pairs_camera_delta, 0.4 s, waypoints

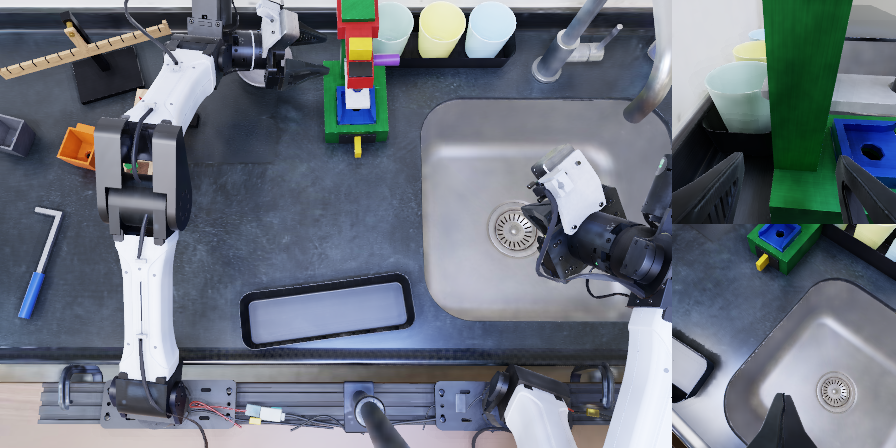R 236 -13 671, -37 -27 89, 79 -59 15, 0. L -25 -272 890, 98 -1 21, 6 97 -23, 55. Camera 885, 0 -24 -97

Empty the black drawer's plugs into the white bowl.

R: position x=+0 y=+0 z=+0 rotation rx=+0.1 ry=-0.1 rz=+0.0 | L: position x=+3 y=+2 z=+6 rotation rx=-0.4 ry=-0.6 rz=-0.1 grip=+1
